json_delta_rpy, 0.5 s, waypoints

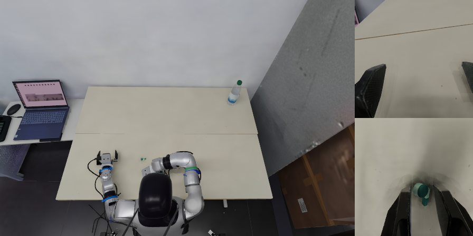R 220 24 14, -1 0 -100, 95 32 -1, 20. L 348 335 30, 96 17 -23, 12 -97 -20, 82. Camera -101 -49 1150, 52 -3 -85, -2 -100 2

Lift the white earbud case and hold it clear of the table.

{"right": {"position": {"x": -0.9, "y": 0.1, "z": 0.0}, "rotation": {"roll": -0.4, "pitch": 0.0, "yaw": 0.0}, "grip": 0.39}, "left": {"position": {"x": 0.0, "y": 0.1, "z": 0.0}}}
